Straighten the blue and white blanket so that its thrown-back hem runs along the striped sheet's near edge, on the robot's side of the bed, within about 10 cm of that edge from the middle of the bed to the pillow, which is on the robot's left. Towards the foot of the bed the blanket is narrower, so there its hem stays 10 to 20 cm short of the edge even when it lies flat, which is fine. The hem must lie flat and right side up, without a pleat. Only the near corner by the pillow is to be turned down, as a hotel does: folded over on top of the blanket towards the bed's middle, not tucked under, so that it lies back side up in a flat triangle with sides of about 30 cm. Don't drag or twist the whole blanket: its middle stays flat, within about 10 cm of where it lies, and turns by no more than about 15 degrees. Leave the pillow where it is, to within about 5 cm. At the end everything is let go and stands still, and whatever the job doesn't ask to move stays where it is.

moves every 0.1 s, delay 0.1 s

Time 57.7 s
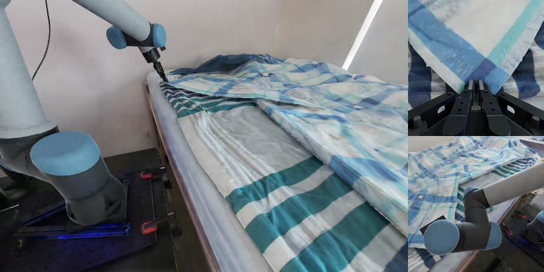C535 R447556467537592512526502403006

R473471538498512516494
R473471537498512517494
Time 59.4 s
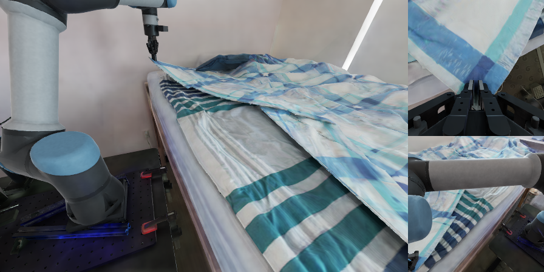C535 R427533496494600500492500400006

R491510525504508507494
R483520549507515513494
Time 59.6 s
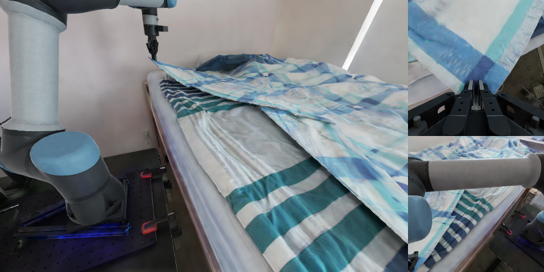C535 R426534498492600502491501400006

R476528569509521520494
R472530578510524524494
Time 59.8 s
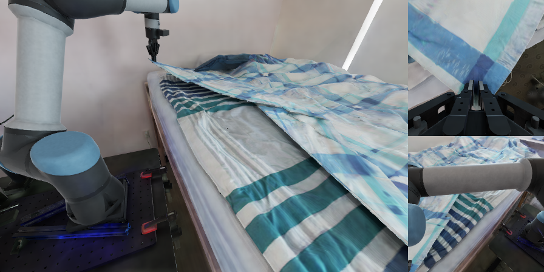C535 R422537508484598508480504402006

R471529579509524526494
R474526570506522525494
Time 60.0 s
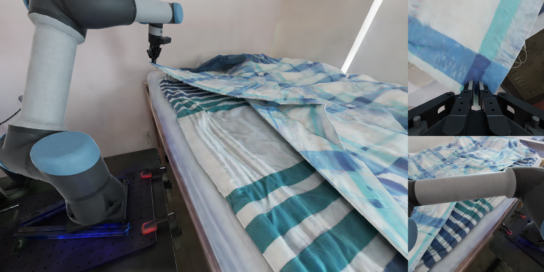C535 R417543522470594518465506407006

R480521555504517522494
R488514534502511515494
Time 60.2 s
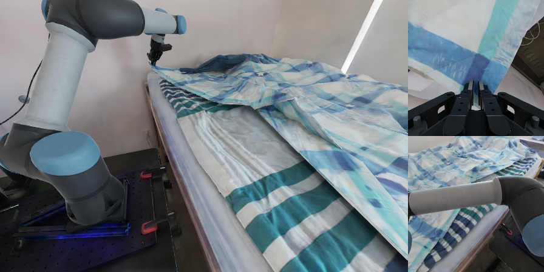C535 R413546532462589524455505411006

R497507515501504507494
R502503503
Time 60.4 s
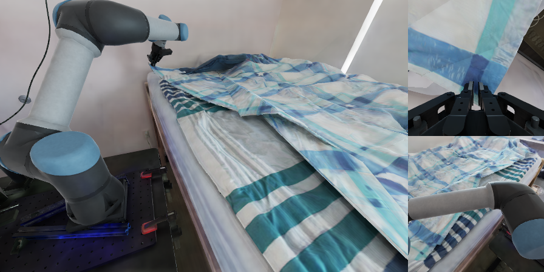C535 R410549540453583530447500415006

R503501500
R503502500
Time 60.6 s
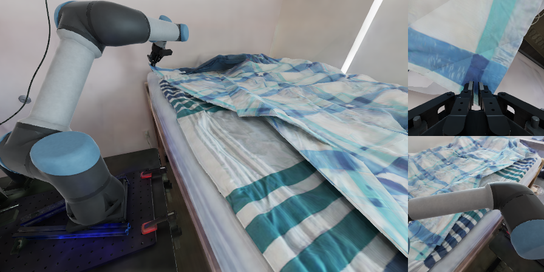C535 R410549541452583530447500415006

R503501500
R503502500
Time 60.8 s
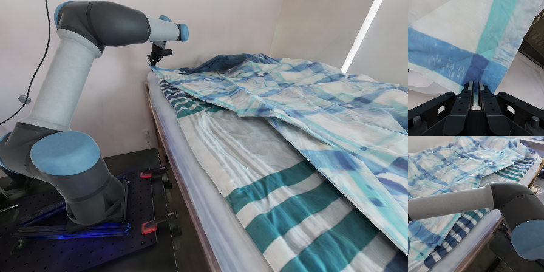C535 R410549541452583530447500415006

R502502500
hold
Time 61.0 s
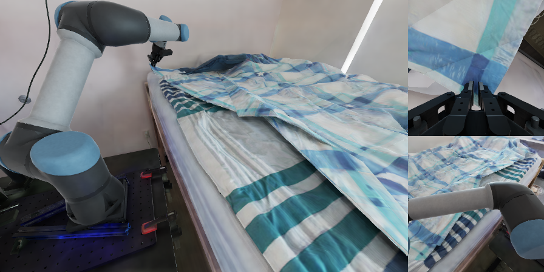C535 R410549541452583530447500415006

hold
hold
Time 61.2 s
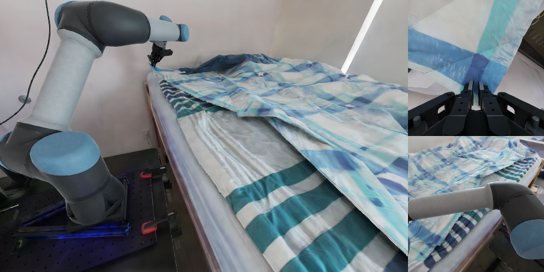C535 R410549541453583530447500415006

hold
hold
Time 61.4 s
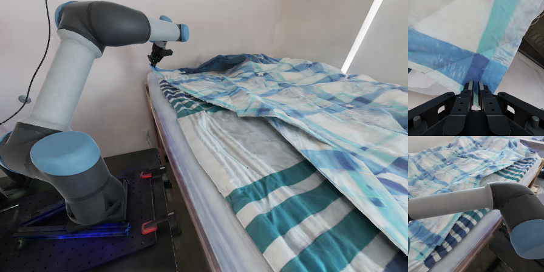C535 R410549541453583530447500415006

hold
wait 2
R509493498501500501494
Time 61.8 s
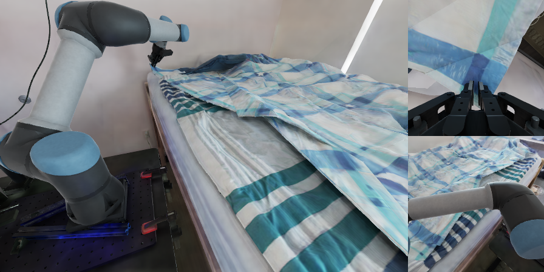C535 R410550541453583530447500415006

R517486496502500503494
R530474492503501505494
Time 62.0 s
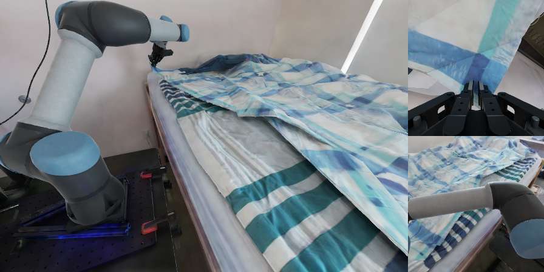C535 R412549540452582530447500415006

R537466490504501506494
R543460488505500507494
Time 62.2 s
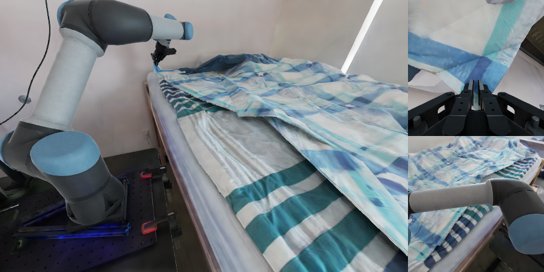C535 R416546539450581531446500416006

R542459489505500507494
R542458489505500507494
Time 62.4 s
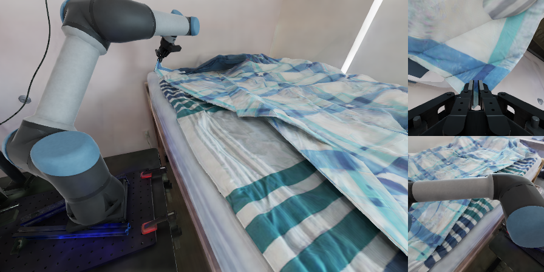C535 R424540537447578534446499416006

R542458489505500507494
R542457488506500507494
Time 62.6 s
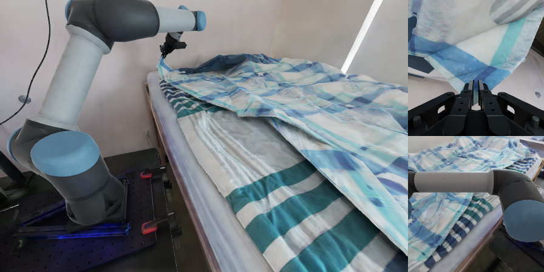C535 R433532535443574536446499416006

R542457489506500507494
R526471493504500504494
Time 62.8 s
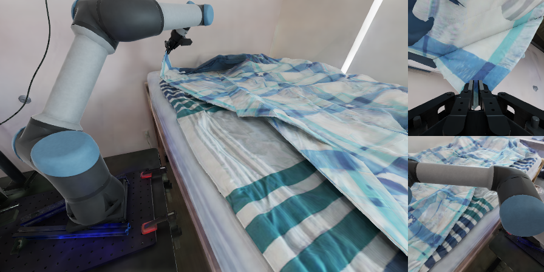C535 R441526533439570538446499416006

R511484497
R499496499
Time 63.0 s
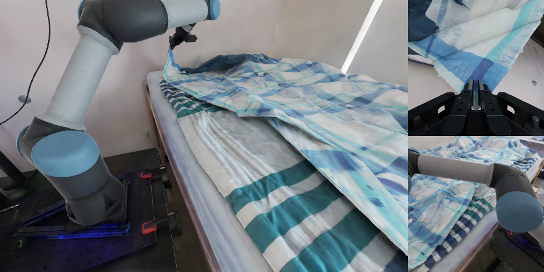C535 R446521532438567540446500416006

R499496499
R498496500
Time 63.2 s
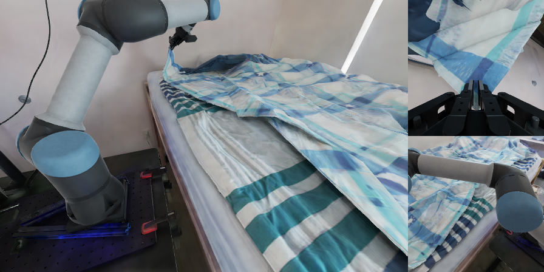C535 R446521531438567540446500416006

R499496500
R499497500
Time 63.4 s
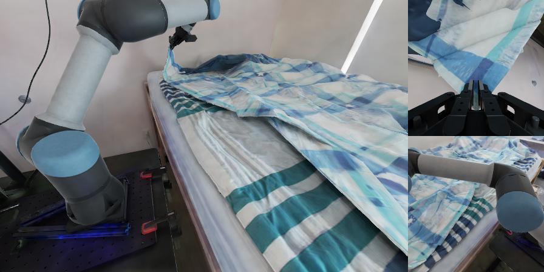C535 R446521531438567540446500416006

hold
hold
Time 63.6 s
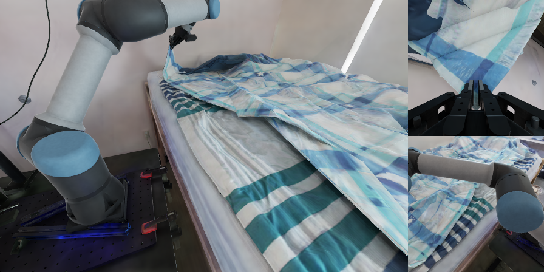C535 R446520531438567540446500416006

hold
R514509499
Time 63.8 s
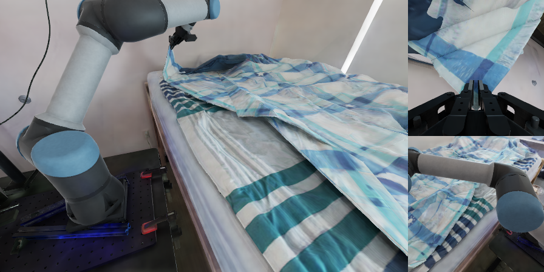C535 R446520531438567540446500416006

R551533496
R594563489500500502494
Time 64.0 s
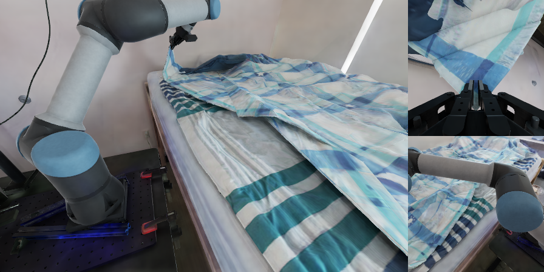C535 R449522531438567540446500416006

R621582479501500503494
R582556483
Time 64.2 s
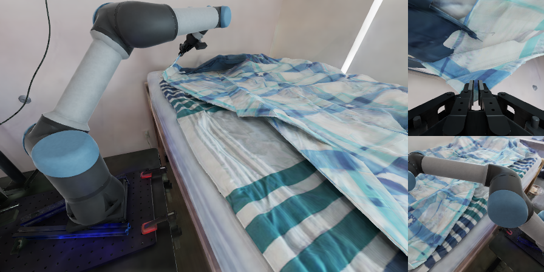C535 R467534529437566540446500416006

R570549481
R548536485501500501494
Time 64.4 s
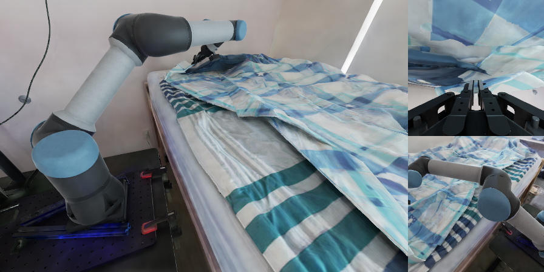C535 R482544525436565541446500416006

R541531487
R512510496
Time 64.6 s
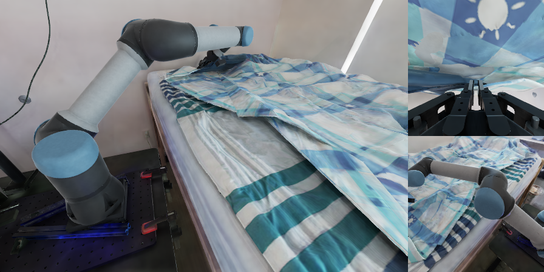C535 R492550522436565541446501416006

R502504499
R502504499
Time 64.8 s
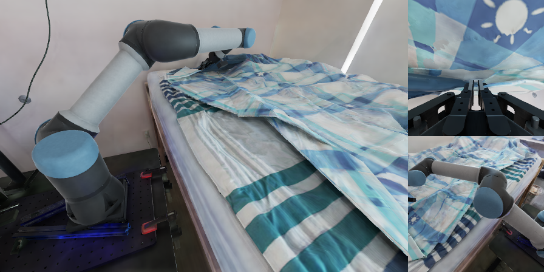C535 R493551522436564542446501416006

R502504499
R502502500
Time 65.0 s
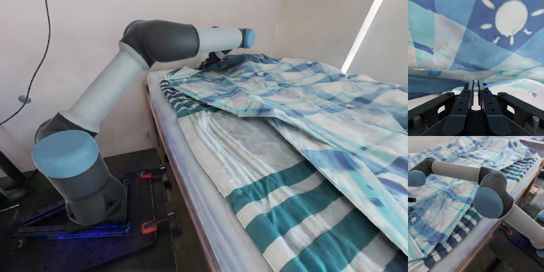C535 R493552521436564542446501416006

R501503500
R501502500
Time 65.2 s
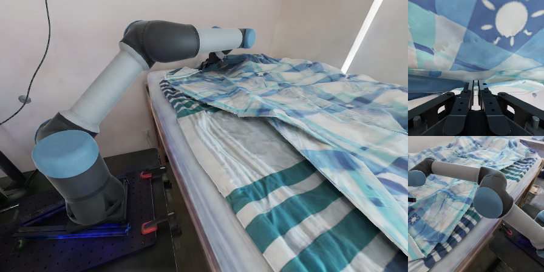C535 R493552521436564542446501416006

hold
hold
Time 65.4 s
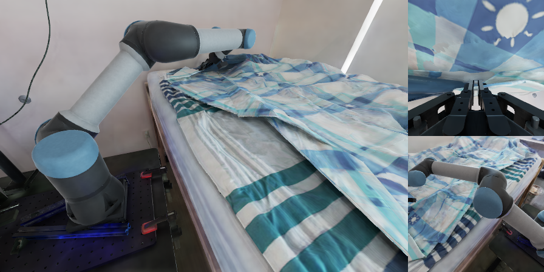C535 R493552521436564541446500416006

hold
hold
R500501500500500500514
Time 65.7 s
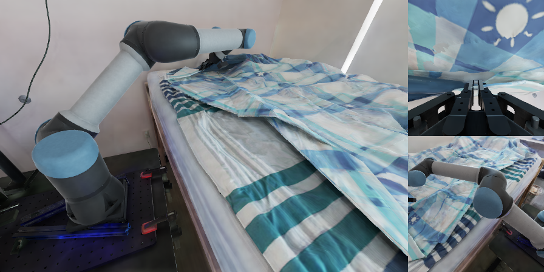C535 R493552521436564541446500416006

R500500500500500500513
R500500500500500500513
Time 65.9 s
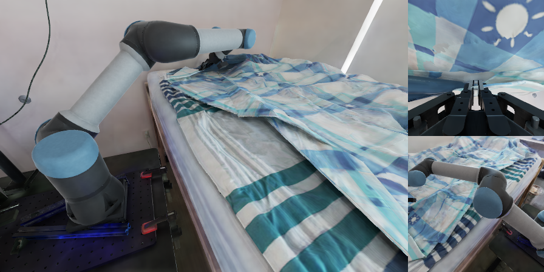C535 R493552521436564541446500416012

hold
hold
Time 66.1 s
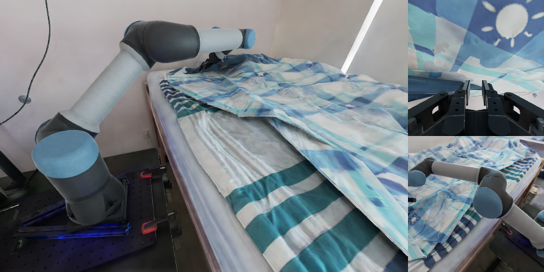C535 R493552521436564541446500416019

hold
hold
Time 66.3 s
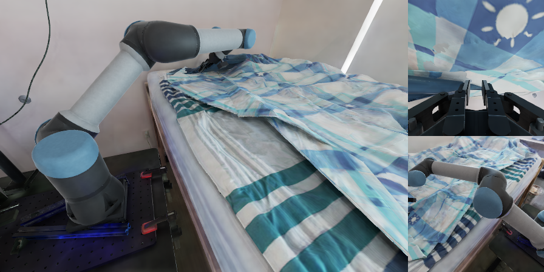C535 R493552521436564541446500416019

hold
hold
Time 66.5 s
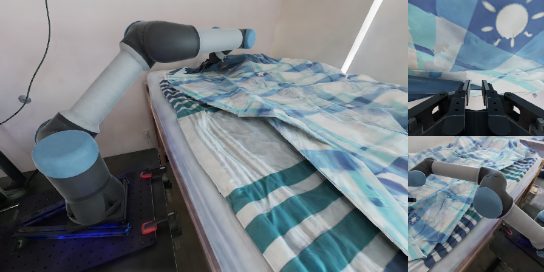C535 R493552521436564541446500416019

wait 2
R497494492497502498518
R495488484495504496518
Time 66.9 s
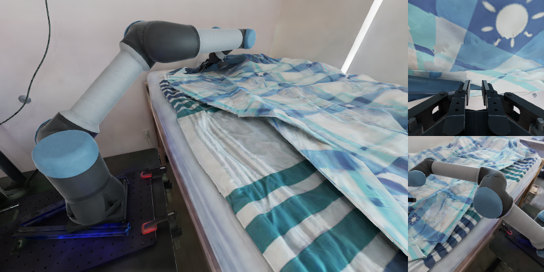C535 R493552521436564541446500416019

R492477471492508492529
R490470464491510489516
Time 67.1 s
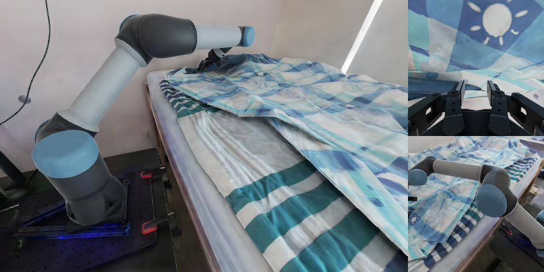C535 R493550518439568541443498418036

R488466459490511488524
R487466459490510488513
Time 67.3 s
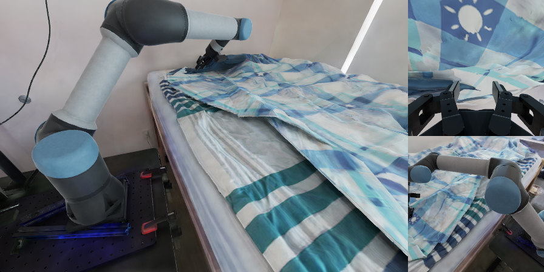C535 R491545511447575540438498422049

R487466460490510488519
R487467459490511488508
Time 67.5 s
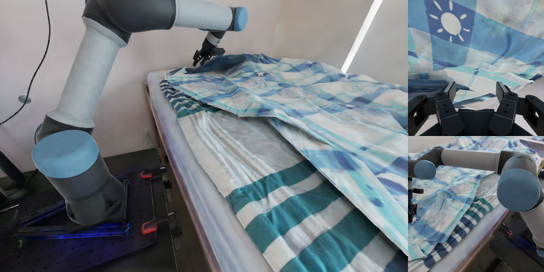C535 R490541505453579539434497425060

R487468460490511488505
R486469459490511488500
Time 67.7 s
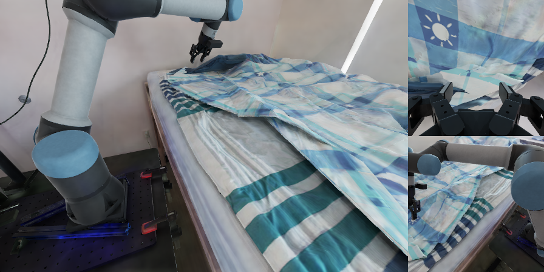C535 R487534496464586535428498431068

R490479474494507492500
R494489489498503496500
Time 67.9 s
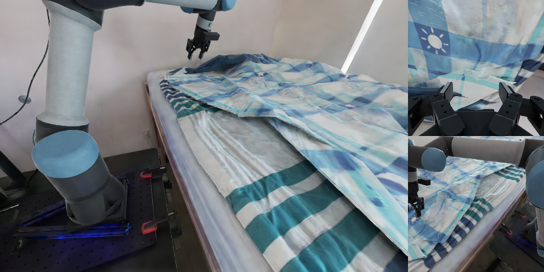C535 R485530489472591532423499436068

R498497501
R498497500
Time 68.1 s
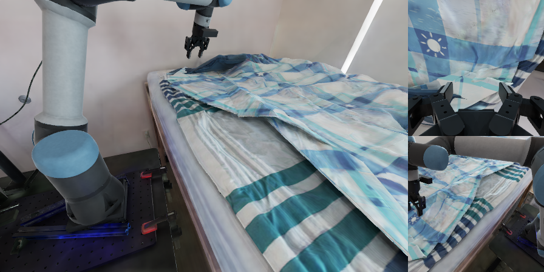C535 R485528488474591531422500437068

R498497500
R498497500
R499498500
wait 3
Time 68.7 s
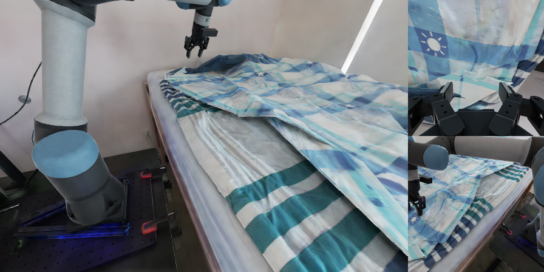C535 R484528488474591531422500437068

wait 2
R498504496498500499500
R495517484495500497500
R490534466490500493500
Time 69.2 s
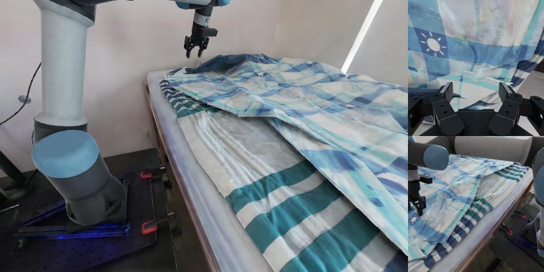C535 R484529487475592530422500437068

R485548448487500489500
R482555435484500487500
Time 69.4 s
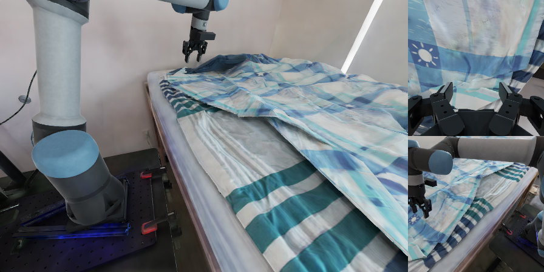C535 R483533482477594526422499437068

R480556429484500486500
R482551431485500487500
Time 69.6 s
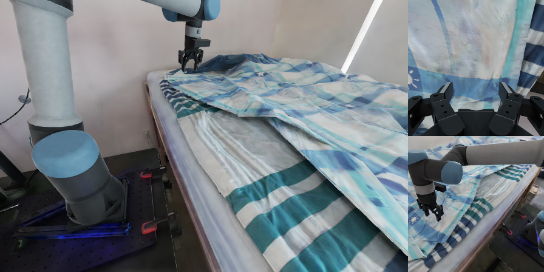C535 R479543471485597517422499437068

R484541441488500489500
R490527460492500493500
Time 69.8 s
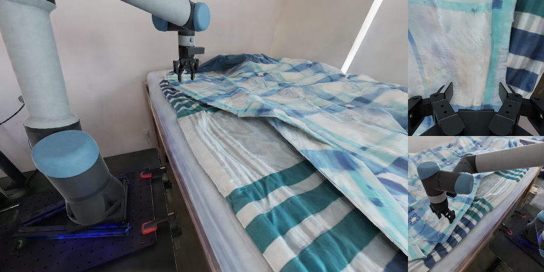C535 R475553458494600507423500437068

R495512481496500497500
R500503495
